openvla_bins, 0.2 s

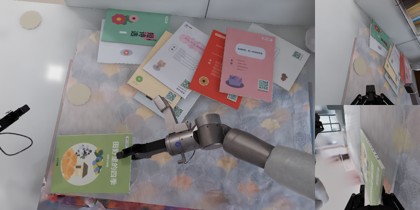R -95 147 908, -91 29 29, 38 32 87, 28. L -358 10 867, 50 -53 69, 65 -31 -70, 0. Camera 962, 0 -34 -94

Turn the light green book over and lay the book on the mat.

130 131 138 129 149 120 119 128 128 128 128 128 128 0
